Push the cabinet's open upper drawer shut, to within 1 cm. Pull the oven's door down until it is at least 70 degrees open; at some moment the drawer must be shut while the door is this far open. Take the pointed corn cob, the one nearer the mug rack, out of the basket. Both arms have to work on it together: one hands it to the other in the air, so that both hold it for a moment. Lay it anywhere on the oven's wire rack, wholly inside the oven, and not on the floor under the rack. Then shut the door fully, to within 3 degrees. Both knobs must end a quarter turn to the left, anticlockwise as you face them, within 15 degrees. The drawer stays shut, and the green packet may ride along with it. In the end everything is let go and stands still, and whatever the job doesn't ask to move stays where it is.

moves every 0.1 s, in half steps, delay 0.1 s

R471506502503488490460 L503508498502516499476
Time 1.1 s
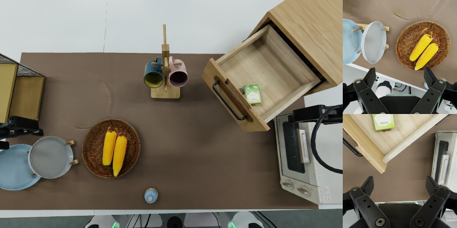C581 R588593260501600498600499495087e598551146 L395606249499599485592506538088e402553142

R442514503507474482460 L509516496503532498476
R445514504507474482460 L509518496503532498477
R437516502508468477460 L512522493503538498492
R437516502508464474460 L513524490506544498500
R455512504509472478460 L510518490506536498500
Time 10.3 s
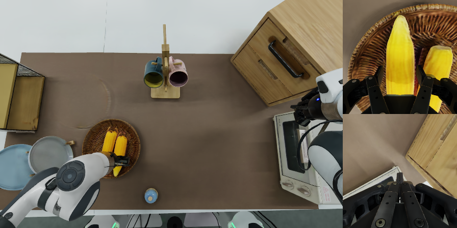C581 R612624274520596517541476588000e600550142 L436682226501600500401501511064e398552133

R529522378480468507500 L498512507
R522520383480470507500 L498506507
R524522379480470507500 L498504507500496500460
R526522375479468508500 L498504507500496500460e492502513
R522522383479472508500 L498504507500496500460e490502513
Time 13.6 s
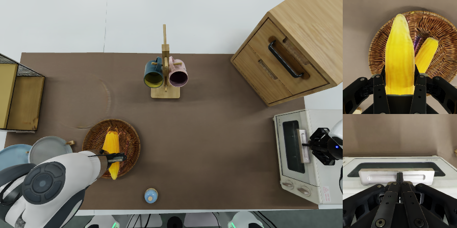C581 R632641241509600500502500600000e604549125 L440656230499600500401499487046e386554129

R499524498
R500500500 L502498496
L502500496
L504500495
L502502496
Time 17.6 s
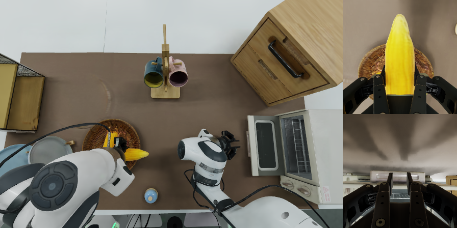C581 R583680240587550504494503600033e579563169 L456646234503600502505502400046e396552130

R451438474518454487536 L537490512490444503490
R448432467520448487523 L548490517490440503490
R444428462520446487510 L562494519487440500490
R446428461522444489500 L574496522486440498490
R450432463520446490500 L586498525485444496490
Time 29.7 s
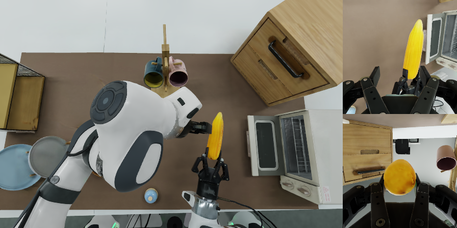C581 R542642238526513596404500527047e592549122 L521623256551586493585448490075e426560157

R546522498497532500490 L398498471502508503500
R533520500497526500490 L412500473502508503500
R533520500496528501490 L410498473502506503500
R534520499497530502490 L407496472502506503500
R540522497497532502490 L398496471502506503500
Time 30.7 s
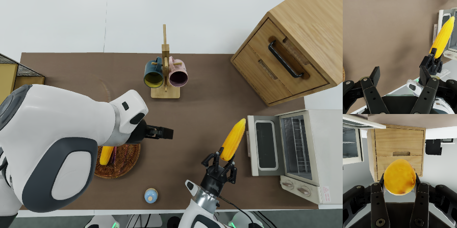C581 R558645236555513583417501555047e587550130 L491618252551586492585449490075e412554146

R536522501498530504490 L415496474504506502500
R540522500500532503490 L412496473504508502500
R547522500500536503490 L401496472501508502500
R537522500500530503490 L416498475501506502500
R547526500501536504490 L444502479503506500500
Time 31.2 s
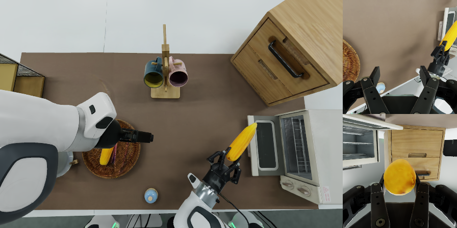C581 R565646235568513572427502568047e585550135 L476615250550586492585449490075e406553141

R560528497501544504490 L472508483504506502500
R574530495501552504490 L489512486502508503500
R579534496502556503490 L493514488502508503500
R556530498502542503490 L494512489502508503500
R550530497502538503490 L496512491502506503500
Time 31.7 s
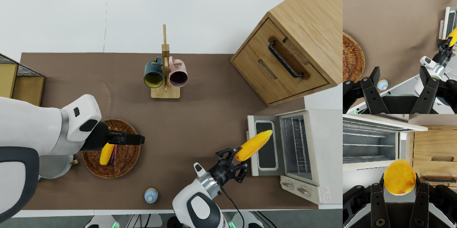C581 R577648233583514554446502584047e582552142 L472614249551586492585449489075e403553139

R546526495502536503490 L497508492502506503500
R545522494504538502490 L498504494
R535518496504530502490 L499500496
R529518498504526502490
R525518496504524502490
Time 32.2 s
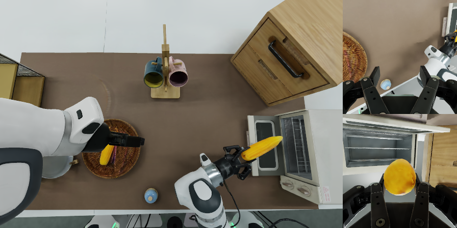C581 R585651233591514538461502592047e580554149 L471616248549587492586450486075e403552138

R525516494504524502490
R524516495504522502490
R522514496504522502490
R522514496504520502490
R522514496503520500490
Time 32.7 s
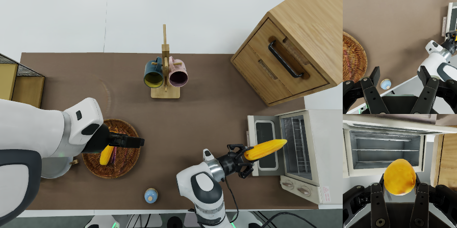C581 R589652232594514529470502595047e580555153 L471616247549587492586450486075e403552138

R518512497504518499490
R512512496504514499490
R506512498504512499490
R505510496506510501490
R503508498504508502490
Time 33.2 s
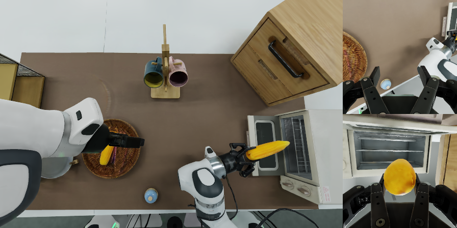C581 R591653232596514525475503597047e580556155 L471616247549587492586450486075e403552138

R503508498504508502490
R503506498503506500490
R502506499
R500504500
hold
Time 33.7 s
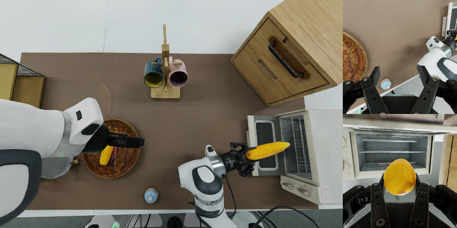C581 R592654232597514522478501598047e579557156 L471616247549587492586450486075e403552138

hold
hold
hold
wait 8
R527498500500496500490
R554498502500494500490
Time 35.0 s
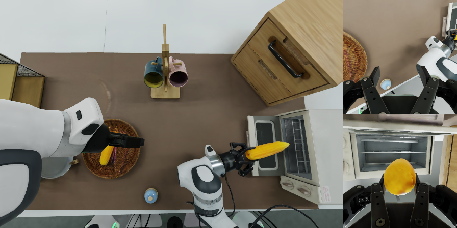C581 R591654232597514522478501598047e579557157 L471616247549587492586450486075e403552138

R577500502500490500490
R589502508501484502490
R596504511500482503490
R596502511500480503490
R594502512500480503490
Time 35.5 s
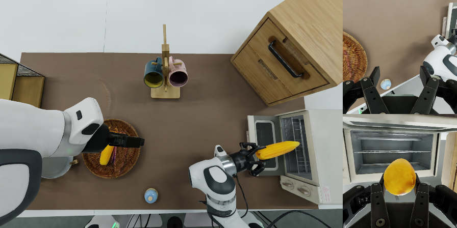C581 R604654232596513524476501597047e583554153 L471616247549587492586450486075e403552138

R591502512500478503490
R590504513498478504490
R588504514498478504490
R586506515497478502490
R586506515497478502490
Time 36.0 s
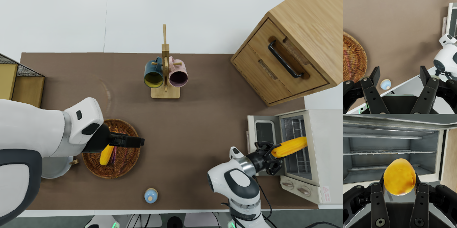C581 R621653235594513532468500595047e590551146 L471616248549587492586450486075e403552138

R581508514498478501490
R578508514498478501490
R572510513500480503490
R567510512500482503490
R561512512500482503490
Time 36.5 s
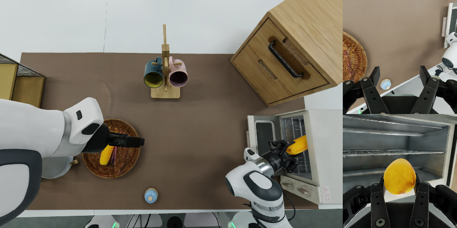C581 R636653238591512540459501591047e595550141 L471616248549587492586450486075e403552138

R557512512498482501490
R554514512498484501490
R547514510498486501490
R536516508498486504490
R528518507498488504490
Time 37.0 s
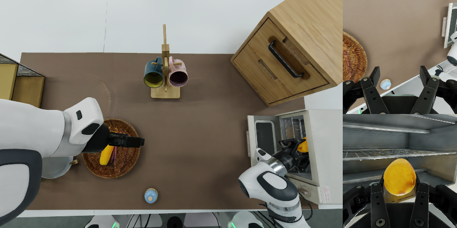C581 R647653241588510546454501589047e598550140 L471616248549587492586450486075e403552138

R522518506498488504490
R519518506498488504490
R516518505498488504490
R511518502498490504490
R510520503497492502490
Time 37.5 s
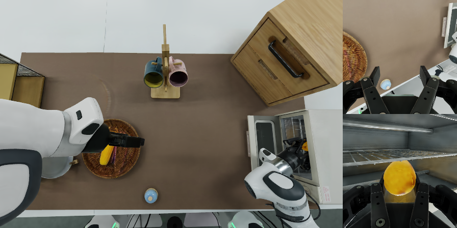C581 R652653242587509548451500587047e599550140 L471616248549587492586450486075e403552138

R510524503497490502490
R511526504497490502490
R510526503497492502490
R504526502496492505490
R500526503496492505490
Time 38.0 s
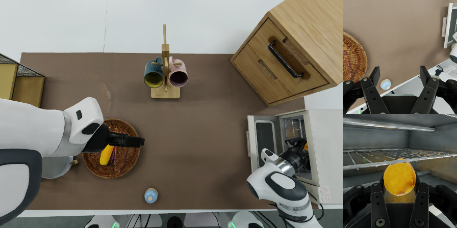C581 R654653242586508550450500587047e600550140 L471616248549587492586450486075e403552138

R500524503496492505490
R500524503495494504490
R500520500497496502490
R500514500
R497514500
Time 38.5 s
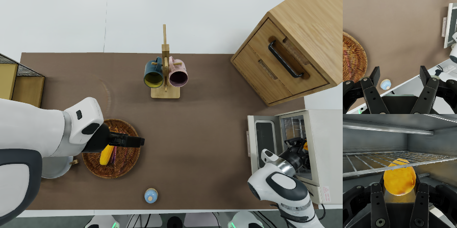C581 R654654243585509551448500586047e600550141 L471616248549587492586450486075e403552138

R497514500
R497514500
R497514500
R496508498497500502519
R496504498497500502519
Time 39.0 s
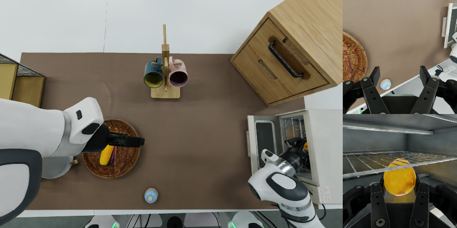C581 R654654243585509552448500585047e600550141 L471616248549587492586450486075e403552138

R472502483497500502519
R448496467498500501513
R426486455500502500500
R410478447501506502500
R427468452503506498500
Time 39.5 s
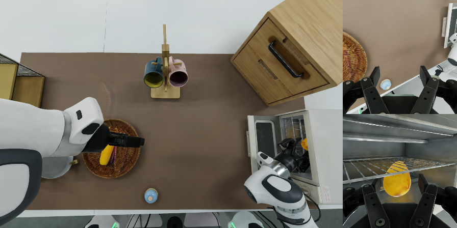C581 R648658240584514552447500585066e599549139 L471616248549587492586450486075e403552138

R426468455500512500460
R425472456497520502460
R415476456494524505460
R434476472496518501460
R430478477494520502468
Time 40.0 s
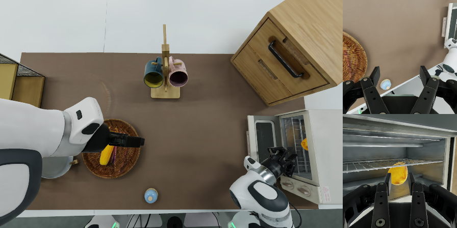C581 R633659233587519546453497588028e596549135 L471616248549587492586450486075e403552138

R429482476492524506475
R416488471490528510486
R427488480491522504500
R426492478489524506500
R422496473488526507500
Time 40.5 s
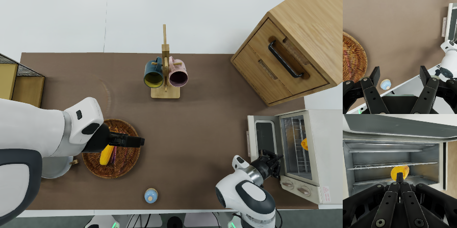C581 R620659229589527536464495593000e593549134 L471616248549587492586450486075e403552138

R410500470487530510500
R425496476489524506500
R422504473488524507500
R422514466486526508500
R413522458486528511500
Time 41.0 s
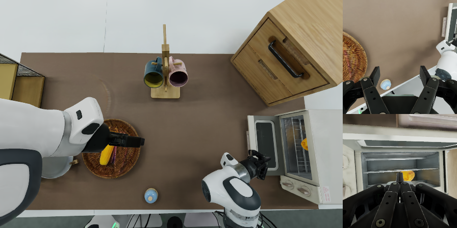C581 R607661225590535524477495597000e590550139 L471616248549587492586450486075e403552138

R429514466488522507500
R432524463490522507500
R435534456492524509500
R430546447493528510500
R442534456493522508500
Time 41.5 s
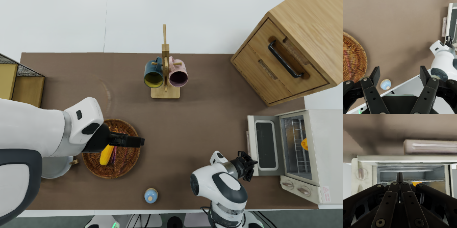C581 R596668220589545511489498599000e586552146 L471616248549587492586450486075e403552138

R449544458494520505500
R456554458495520506500
R463554460495518506500
R484552469494514505500
R503542478494510502500
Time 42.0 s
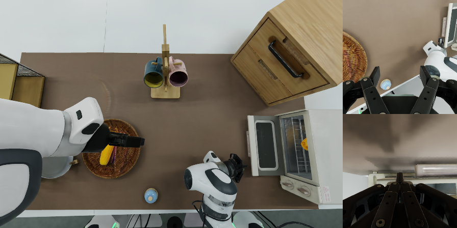C581 R590679214587550502499498600000e583554153 L471616248549587492586450486075e403552138

R511530484496508501500
R522516489496506501500
R527504490
R528496491
R521492492
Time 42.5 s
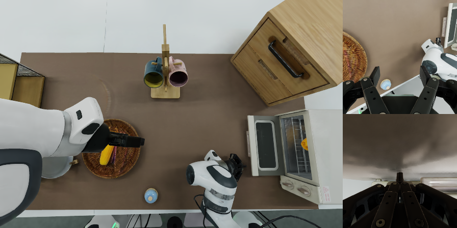C581 R593685213586551498503500600000e582556157 L471616248549587492586450486075e403552138

R518490491
R517488492
R521488492
R523488490
R524488489
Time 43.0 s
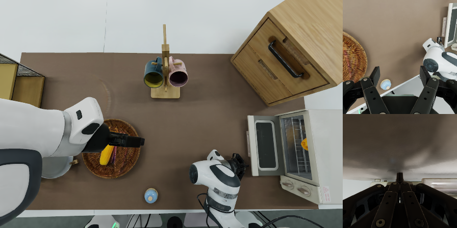C581 R597685213586550498503500600000e583556157 L471616248549587492586450486075e403552138

R520488490
R513488490
R507488490
R506488491
R503488490
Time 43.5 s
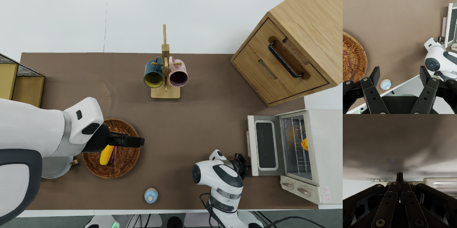C581 R599685213586550498503500600000e584556156 L471616248549587492586450486075e403552138

R503488490
R502488493
R501490494
R498490497
R496494498
R496498498
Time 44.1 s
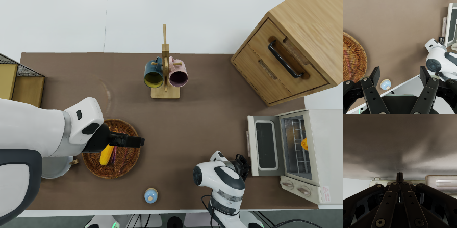C581 R600684212586550498502500600000e585555155 L471616248549587492586450486075e403552138

R496500498
R498502497
R498502497
R498502497
hold
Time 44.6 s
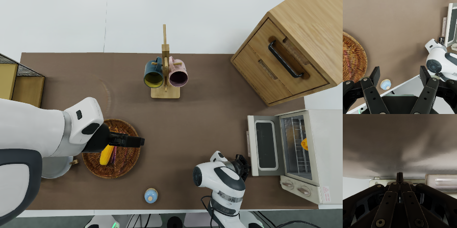C581 R599684212586550498502501600000e585555154 L471616248549587492586450486075e403552138

hold
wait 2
R501480502500500497500
R501458502
R508426501500500493500
R516398501500500490500
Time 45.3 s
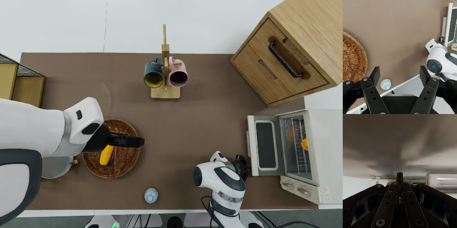C581 R600683212586550498502501600000e585554153 L471616248549587492586450486075e403552138

R528382501500500487500
R541372502502500486500
R557374500502500486500
R569380496503500488500
R584388495503498488500
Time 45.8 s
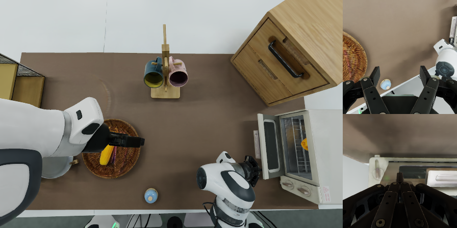C581 R604666212589546496503502600000e589551142 L471616248549587492586450486075e403552138

R596392495502498486500
R606400495502498483500
R614410495502498483500
R606426495504498485500
R594440495502496486500
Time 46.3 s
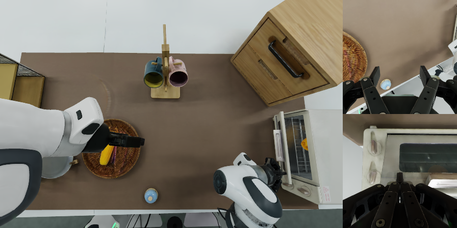C581 R618651212591541496504502600000e595549129 L471616248549587492586450486075e403552138

R578452497503496488500
R556464498503496490500
R547472500503496490500
R542478503503496490500
R541480504502496493500
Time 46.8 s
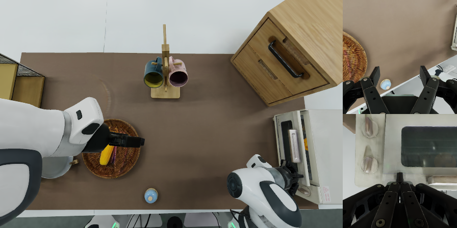C581 R628645211592538496503502600000e598549122 L471616248549587492586450486075e403552138

R539482506502498493500
R536484505502498493500
R535484506502496493500
R536486508502496493500
R535486506504496495500
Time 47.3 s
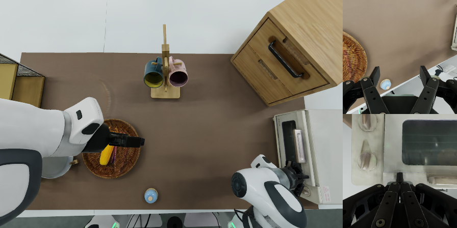C581 R632644210593536496504502600000e599549121 L471616248549587492586450486075e403552138

R529488508502496496500
R523488508503496498500
R519490508503496498500
R516490508503496498500
R514492509502496496500
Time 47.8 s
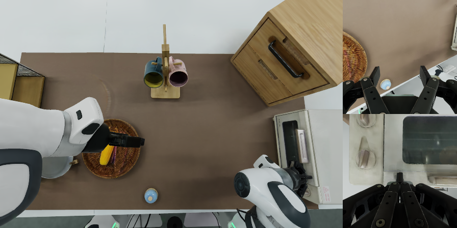C581 R634644210593536495504502600000e599549120 L471616248549587492586450486075e403552138

R514492509502496496500
R513494508
R509496506
R504496502
R504496502
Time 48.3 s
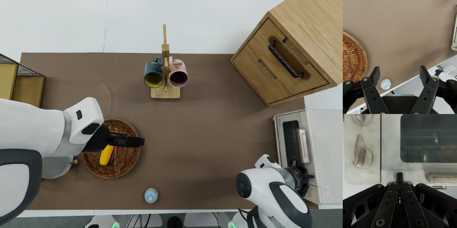C581 R635643211594535497503501600000e599549120 L471616248549587492586450486075e403552138

R504496502
R504496502
R504496502
R476496501502500499520
R447498502502500499520
R442510476500500487533
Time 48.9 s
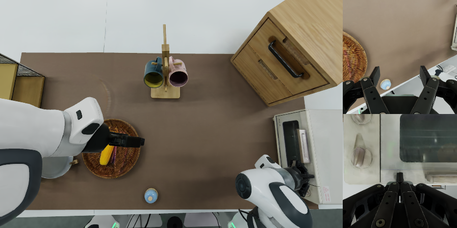C581 R635643211594535498502501600007e599549120 L471616248549587492586450486075e403552138

R445524446500502477520
R454534429500504470514
R464544419502506466500
R473542420502506466500
R478538427503506470500
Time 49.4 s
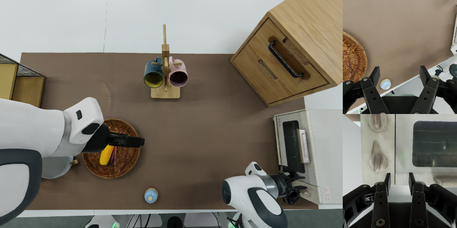C581 R629646203598522500500502600034e596549123 L471616248549587492586450486075e403552138

R480528440504506475500
R492518459504506482500
R501510472503506488500
R507504480504506492500
R511500484505504494500
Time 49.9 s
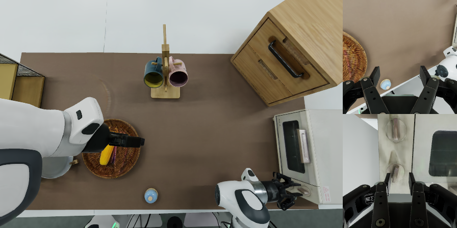C581 R630651196599512499500503600034e593549130 L471616248549587492586450486075e403552138

R512498489505504494500
R514498492506504495500
R515498494506504495500
R518500494508504497500
R514500495506502498500
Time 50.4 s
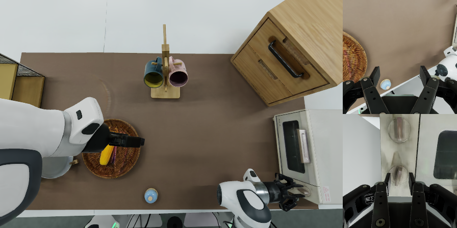C581 R632651195600510498501503600034e593549130 L471616248549587492586450486075e403552138

R506500495506502498466
R500500497506502498466
R498500497507502500468
R496500498507502500483
R496500501507500500494
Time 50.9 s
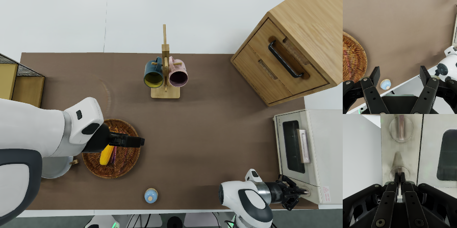C581 R634651194600509498502503600006e593549131 L471616248549587492586450486075e403552138

R496500501506500501494
R496500501503500500494
hold
hold
hold
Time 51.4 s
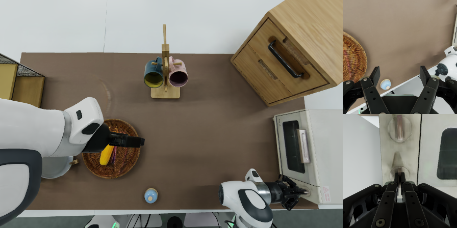C581 R634651194600509498502501600006e593549131 L471616248549587492586450486075e403552138

hold
R496500501467498500494
R496500501434494502494
R496500501406492501494
R496500501391490502494
